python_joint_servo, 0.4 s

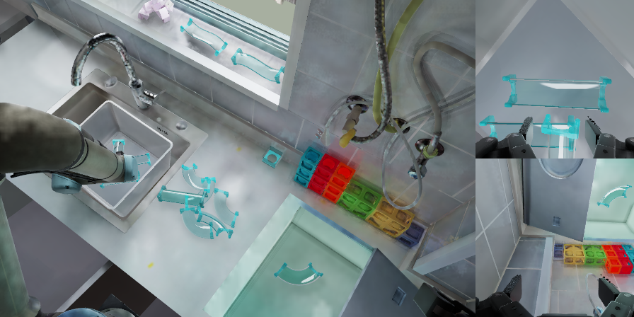R joints 44 -126 109 -96 -71 -42, 377 -285 628, 48 -3 -87, 1 100 -3, 88. L joints 128 -46 117 -170 -97 -5, 382 629 58, 19 0 -98, -67 73 -13, 62. Camera 166 -47 1156, 39 27 -88, 56 -83 0
right.servo_j([0.766, -2.204, 1.911, -1.684, -1.245, -0.728])
right.gripper.move(0.088)
left.servo_j([2.226, -0.808, 2.045, -2.965, -1.697, -0.090])
left.gripper.move(0.062)

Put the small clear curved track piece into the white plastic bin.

left.servo_j([2.102, -1.080, 2.162, -2.792, -1.661, -0.286])
